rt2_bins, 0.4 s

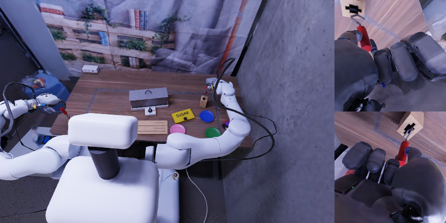R 684 -408 175, 11 6 -99, -97 21 -9, 17, tips -46 -151 237, -44 -175 237, -19 -135 144, 4 -133 147, 21 -137 140. L 381 543 197, 10 8 -99, 99 -9 9, 16, tips -77 154 214, -79 181 216, -35 142 113, -14 141 109, 7 145 107. Camera -238 -211 1100, 60 6 -80, 10 -100 0

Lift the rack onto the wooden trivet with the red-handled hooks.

0 127 129 133 128 128 128 232 128 128 128 128 128 128 128 128 128 128 128 128 128 128 128 128 128 127 128 128 128 231 128 128 128 128 128 128 128 128 128 128 128 128 128 128 128
